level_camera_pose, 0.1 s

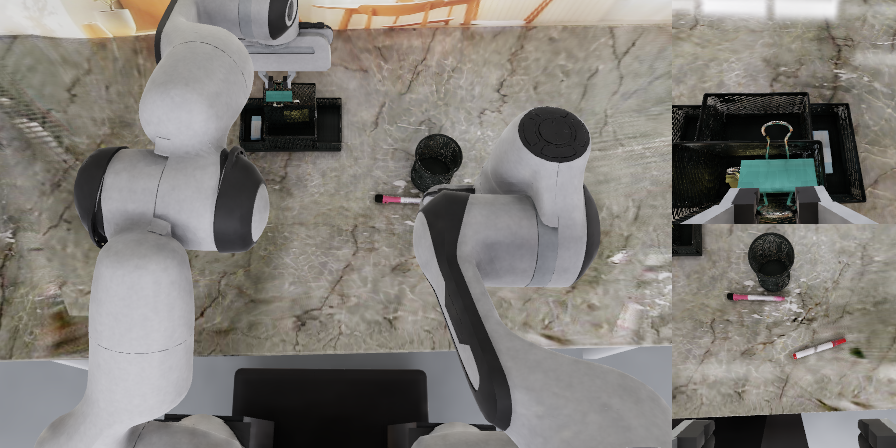R 217 815 278, 1 100 1, 100 -1 -1, 78. L -105 1008 629, -1 94 -35, -100 -1 0, 19. Camera 1126, 0 95 32, 100 0 0
R554704320501600501600499499078 L474752407499594465400499500019

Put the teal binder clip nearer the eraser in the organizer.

L474753408500595468400500500000
